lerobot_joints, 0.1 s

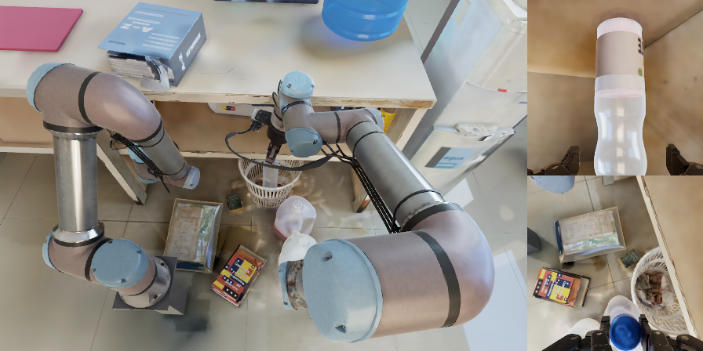R joints 99 -103 123 -115 -81 115, 362 -70 590, 5 16 -99, 97 -26 0, 32. L joints 75 -53 132 -247 -51 -7, 611 455 574, 90 42 -15, -42 91 0, 87. Camera -198 -49 1362, 53 0 -85, 3 -100 2
{"right_j1.pos": 99.0, "right_j2.pos": -102.5, "right_j3.pos": 122.7, "right_j4.pos": -114.6, "right_j5.pos": -80.8, "right_j6.pos": 115.3, "right_grip.pos": 36, "left_j1.pos": 75.2, "left_j2.pos": -52.8, "left_j3.pos": 132.3, "left_j4.pos": -247.4, "left_j5.pos": -50.7, "left_j6.pos": -7.0, "left_grip.pos": 100}

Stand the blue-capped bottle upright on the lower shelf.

{"right_j1.pos": 97.7, "right_j2.pos": -106.1, "right_j3.pos": 120.7, "right_j4.pos": -109.9, "right_j5.pos": -80.8, "right_j6.pos": 119.9, "right_grip.pos": 0, "left_j1.pos": 75.2, "left_j2.pos": -52.8, "left_j3.pos": 132.3, "left_j4.pos": -247.4, "left_j5.pos": -50.7, "left_j6.pos": -7.0, "left_grip.pos": 100}
